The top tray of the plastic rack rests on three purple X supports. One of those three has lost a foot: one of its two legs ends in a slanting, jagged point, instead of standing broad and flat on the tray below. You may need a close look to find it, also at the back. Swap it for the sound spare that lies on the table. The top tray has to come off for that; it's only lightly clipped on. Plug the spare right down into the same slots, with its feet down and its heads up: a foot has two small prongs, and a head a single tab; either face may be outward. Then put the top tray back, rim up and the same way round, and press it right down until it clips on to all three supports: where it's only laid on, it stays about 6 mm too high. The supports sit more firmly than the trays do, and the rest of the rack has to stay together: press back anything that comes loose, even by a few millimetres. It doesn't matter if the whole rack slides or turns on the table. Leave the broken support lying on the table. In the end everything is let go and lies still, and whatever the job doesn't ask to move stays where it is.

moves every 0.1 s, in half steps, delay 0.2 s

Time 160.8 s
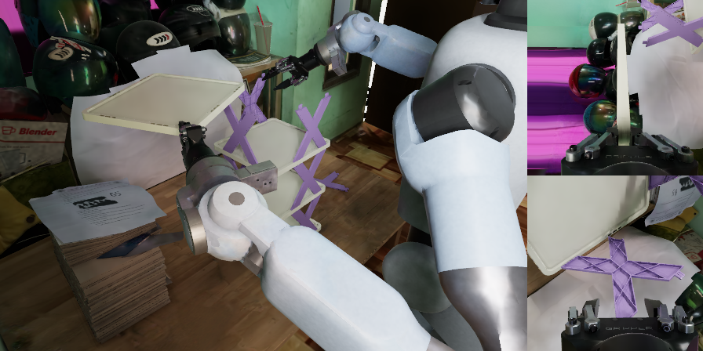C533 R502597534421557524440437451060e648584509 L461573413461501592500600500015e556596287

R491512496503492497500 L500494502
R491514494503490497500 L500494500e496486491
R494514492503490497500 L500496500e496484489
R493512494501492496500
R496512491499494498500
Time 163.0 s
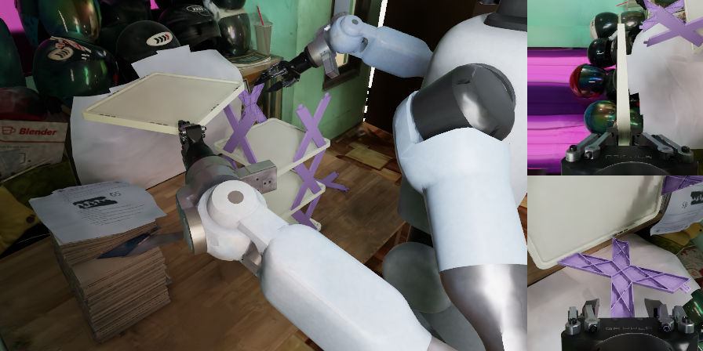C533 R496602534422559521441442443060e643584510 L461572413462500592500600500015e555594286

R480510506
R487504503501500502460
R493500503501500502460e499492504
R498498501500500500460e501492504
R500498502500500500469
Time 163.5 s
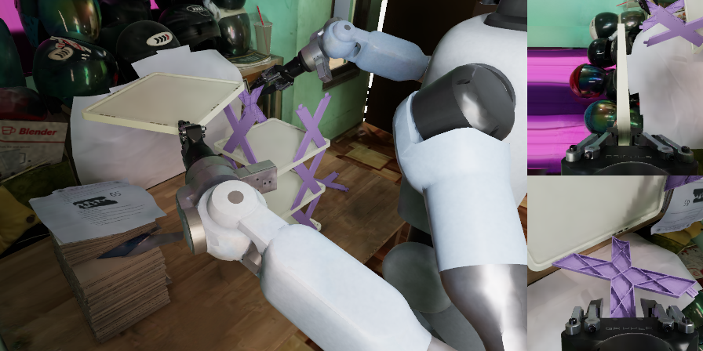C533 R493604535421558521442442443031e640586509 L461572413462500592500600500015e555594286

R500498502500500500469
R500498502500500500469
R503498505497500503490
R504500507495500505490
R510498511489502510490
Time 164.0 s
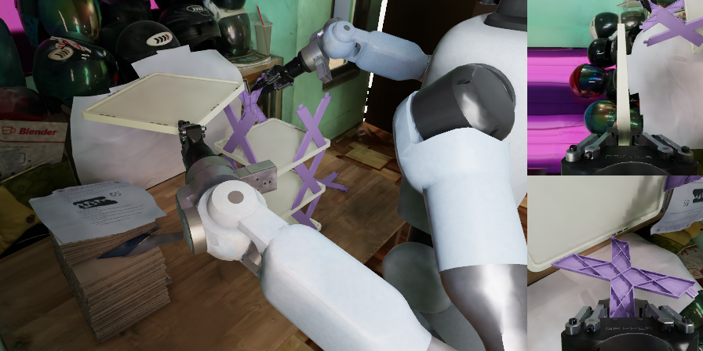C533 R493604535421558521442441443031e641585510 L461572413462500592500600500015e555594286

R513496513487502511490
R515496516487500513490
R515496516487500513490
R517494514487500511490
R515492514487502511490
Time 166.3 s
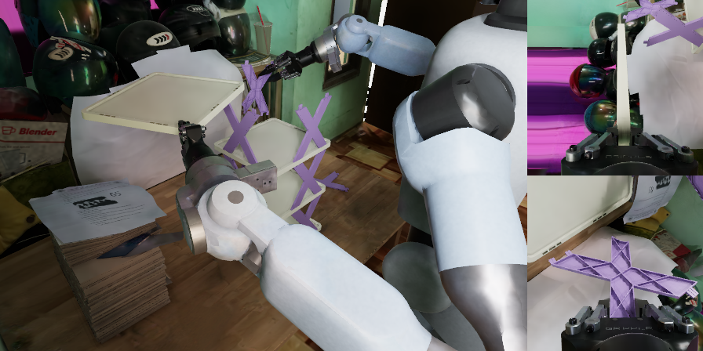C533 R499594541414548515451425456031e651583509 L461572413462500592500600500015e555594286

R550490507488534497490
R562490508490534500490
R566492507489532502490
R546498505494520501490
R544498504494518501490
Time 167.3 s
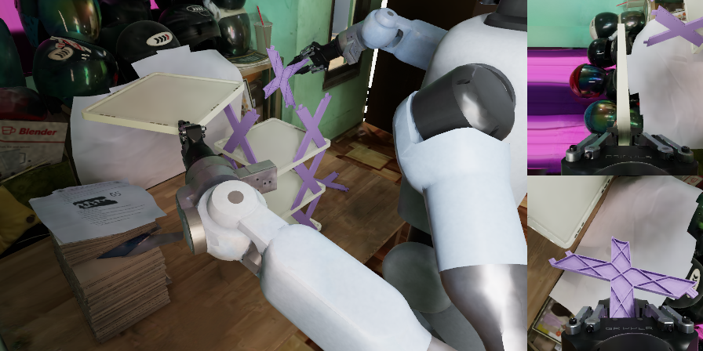C533 R524590548428551547440420496031e666580505 L461572413462500592500600500015e555594286

R549516501493522504490
R561526504490532508490
R539522499493520504490
R534530494492518506490
R549540499489530512490e516540467
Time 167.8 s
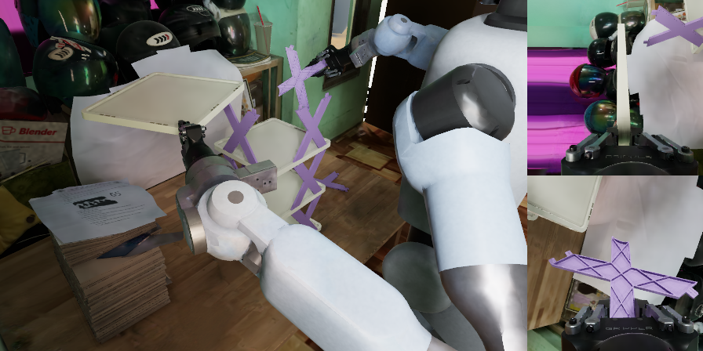C533 R538593550438552559446417515031e673582500 L461572413462500592500600500015e555594286

R554560490487532511490e512562456
R545564484485530513490
R529546488490518508490
R524548487489516510490e488590429
R531556491491522514490e475622398
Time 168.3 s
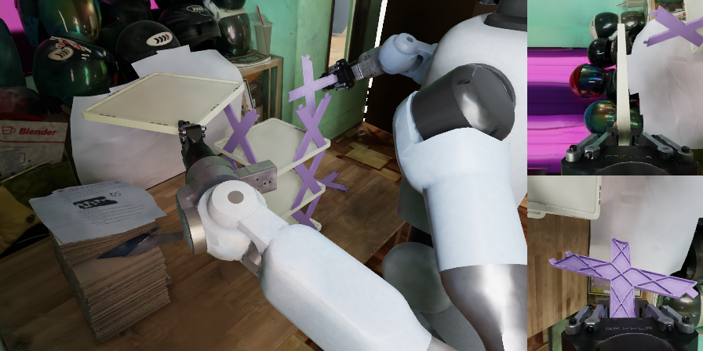C533 R549604549448552568460415534031e675594490 L461572413462500592500600500015e555594286

R529566482487520511490
R526562484487518511490
R524562485486518515490e481574397
R525572481485518513490e481568389
R526572484487518513490
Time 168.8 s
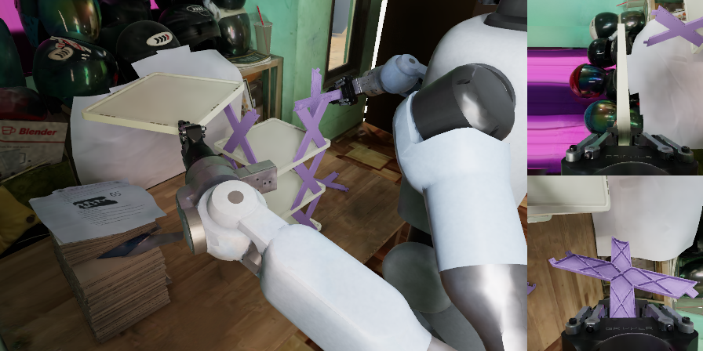C533 R555617547453551572478414547031e671613469 L461572413462500592500600500015e555594286

R526574484486516515490
R529582482484514515490e481538380
R521556489490510508490e467534402
R523556489488510509490
R525562489485510513490
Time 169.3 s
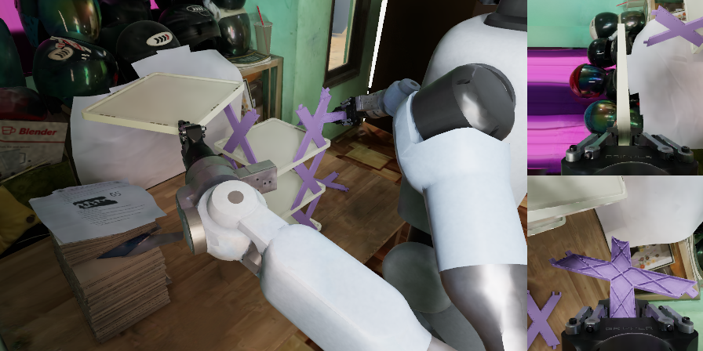C533 R560633543456553572494418557031e666625444 L461572413462500592500600500015e555594286

R532580485483510512490e481510407
R523556489488508507490e478508427
R525558489486506509490
R527562490485506513490
R540580489483508512490
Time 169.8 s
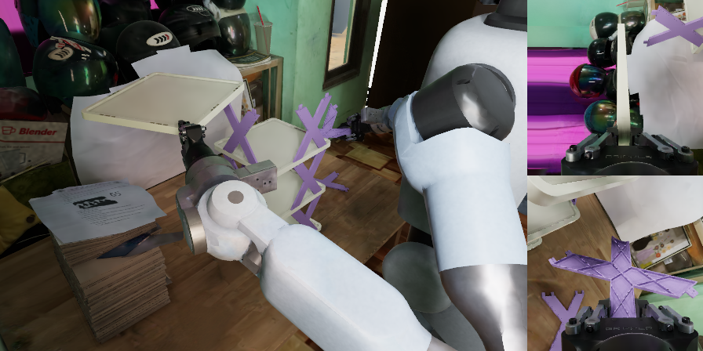C533 R564645541453556569507425566031e663627427 L461572413462500592500600500015e555594286

R527556490488506509490
R530556493486504507490e530486495
R530562493483502512490e540484503
R545576494479504510490
R532556493486504505490
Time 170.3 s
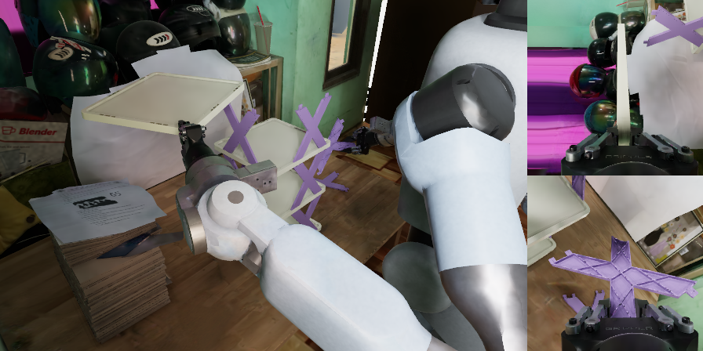C533 R571659539449559563518436575031e666625420 L461572413462500592500600500015e555594286

R532552493486502507490e532486505
R535562492481500510490e542482514
R552574498480502508490
R536552496486502505490
R538552496485500505490e529486515
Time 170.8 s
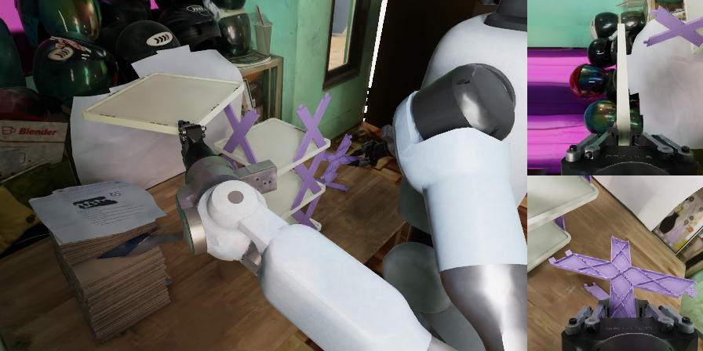C533 R579673538444562555525450583031e673622421 L461572413462500592500600500015e555594286

R538560495480498508490e535484525
R556572499480500506490
R538554495485500505490
R538554496483500502490
R539558499480498506490
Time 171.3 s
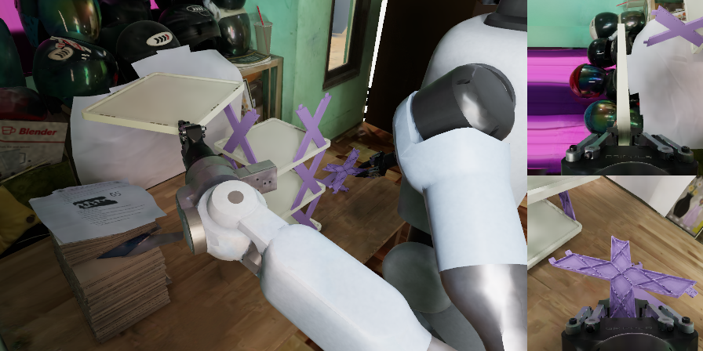C533 R588685538440566546527463589031e677620425 L461572413462500592500600500015e555594286

R549568503478500507490e515494534
R537550500485500505490e513494526
R533554498485498503490
R532560495478498505490
R541566499479498503490
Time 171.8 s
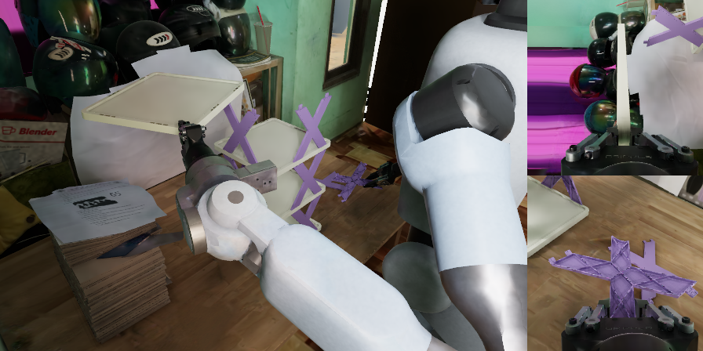C533 R595697537435568534527479594031e679619432 L461572413462500592500600500015e555594286

R537566500479498503490
R531570497477498503490
R521562497481498502490
R514554495485500503490
R505542495491500502490
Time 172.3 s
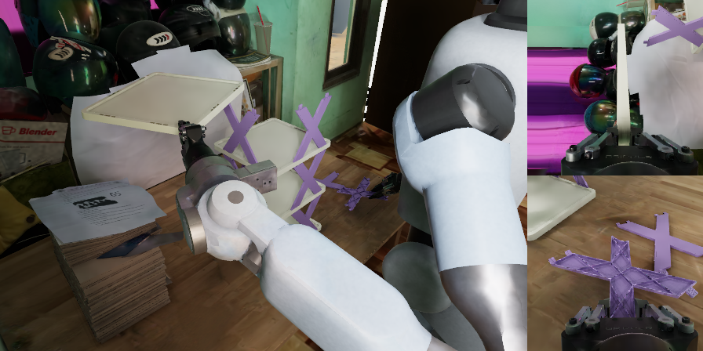C533 R603712538432570520525496597031e676620441 L461572413462500592500600500015e555594286

R503536495
R501520494499500498523
R503510495499500498523
R499504494498498500520
R500506492498498500507
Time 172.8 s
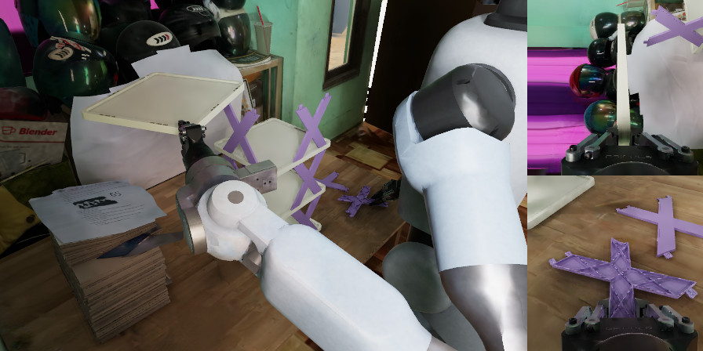C533 R603718538431570518526500597047e674621445 L461572413462500592500600500015e555594286

R501506494
R501504494
R501504496
R501502496
R500488498
R500474498
R491452514500502500500
R480440526502506500500
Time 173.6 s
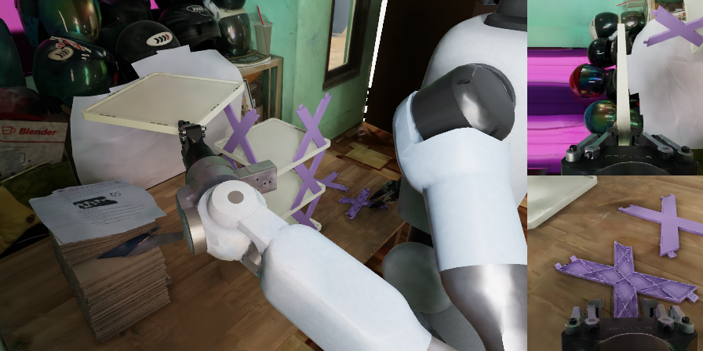C533 R603717536431571517525501597053e674621446 L461572413462500592500600500015e555594286

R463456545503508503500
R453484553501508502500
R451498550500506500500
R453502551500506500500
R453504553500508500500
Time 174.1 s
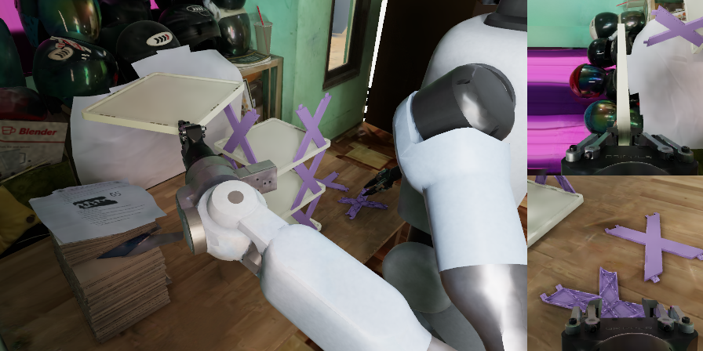C533 R595709546432571521530500595053e671622449 L461572413462500592500600500015e555594286

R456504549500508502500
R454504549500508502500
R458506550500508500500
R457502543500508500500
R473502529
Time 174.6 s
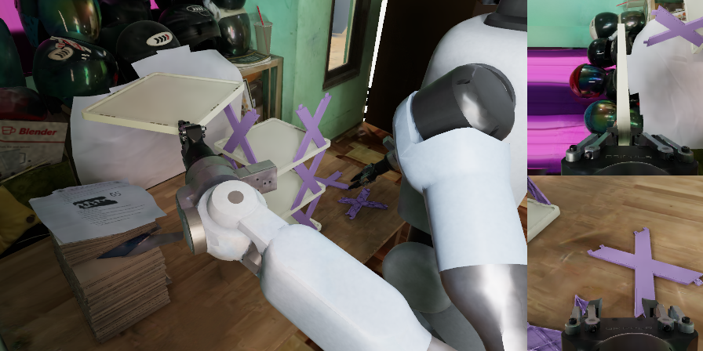C533 R584710559434570526536500593053e661624457 L461572413462500592500600500015e555594286

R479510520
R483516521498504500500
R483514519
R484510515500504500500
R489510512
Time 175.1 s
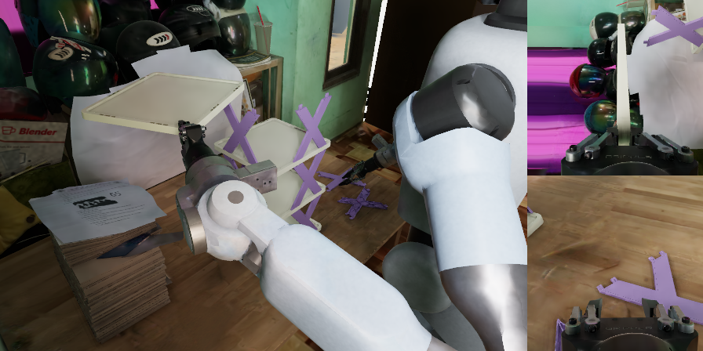C533 R579712566435571528540501592053e654624463 L461572413462500592500600500015e555594286

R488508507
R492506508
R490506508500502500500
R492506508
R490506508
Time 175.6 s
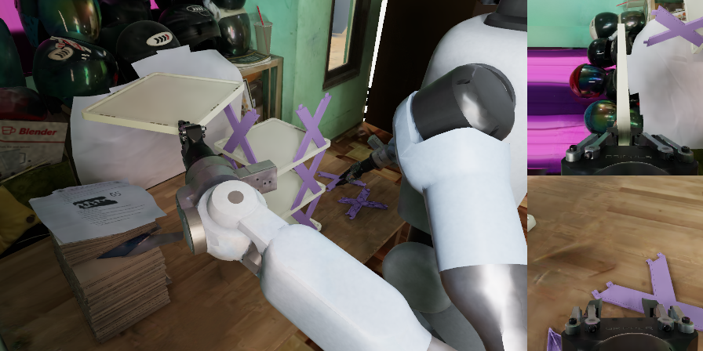C533 R577714568436571529541500591053e650624465 L461572413462500592500600500015e555594286

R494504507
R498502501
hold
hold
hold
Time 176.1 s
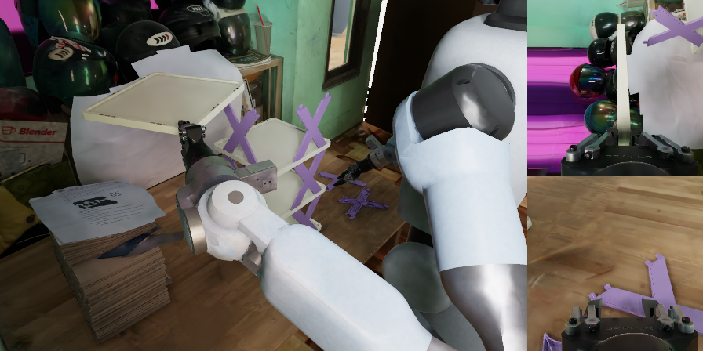C533 R576714569436571529542500591053e650624467 L461572413462500592500600500015e555594286

R522486509
R545470519500502500500
R563474531
R555488527
R547502519
R532502514
R524504514
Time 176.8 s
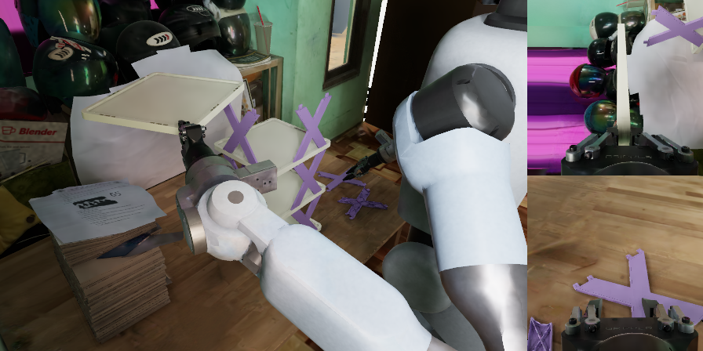C533 R588711574436571530542500591053e654622469 L461572413462500592500600500015e555594286

R520508513
R520508511
R515508508
R511506507
R510504509
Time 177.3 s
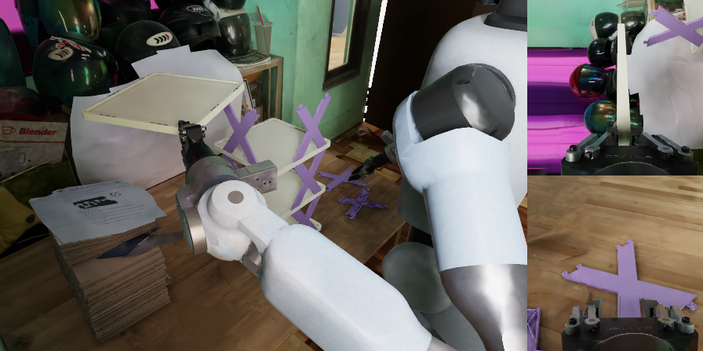C533 R592713576436571530542500591053e654620472 L461572413462500592500600500015e555594286

R511504507
R509504506
R509504504
R505502505
R503500503
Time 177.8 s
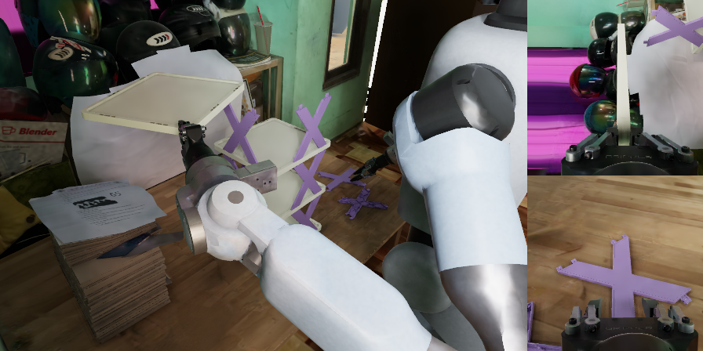C533 R595715577436571530542500591053e654619473 L461572413462500592500600500015e555594286

hold
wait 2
R500502502
R500506502
R500510502
R500512502
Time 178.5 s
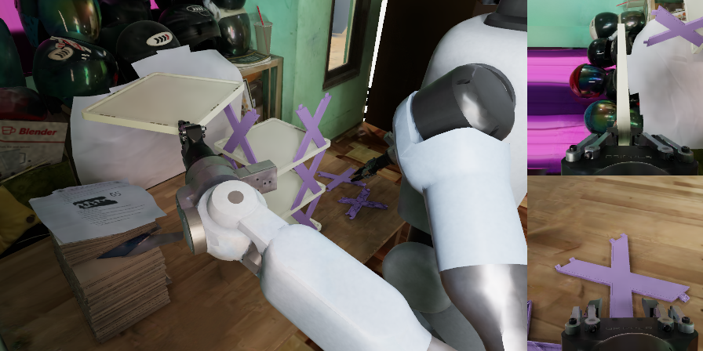C533 R595715577436571530542500591053e653619474 L461572413462500592500600500015e555594286

R500512502
R500512500
R500514500
R500510500
R498508500
